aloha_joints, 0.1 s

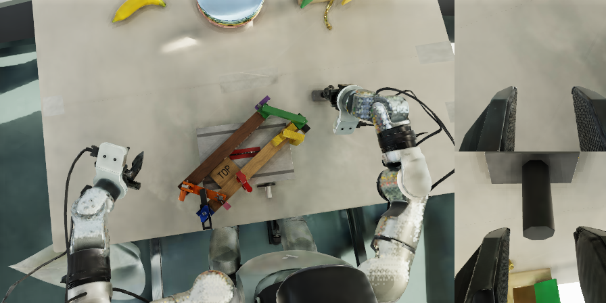R joints -81 -46 57 51 -82 -57 17, 426 -200 74, 50 6 -86, 4 100 9, 33. L joints -49 116 -64 -4 -94 11 -30, 297 291 170, 70 -30 -65, -39 -92 0, 28. Camera 176 101 833, 16 -2 -99, -10 -99 0
[-0.847, 2.023, -1.115, -0.067, -1.647, 0.191, -0.516, 0.35, -1.415, -0.809, 0.999, 0.885, -1.433, -0.994, 0.296, 0.40]

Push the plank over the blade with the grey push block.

[-0.847, 2.023, -1.115, -0.067, -1.647, 0.191, -0.516, 0.36, -1.426, -0.762, 1.032, 0.968, -1.484, -0.966, 0.226, 0.42]
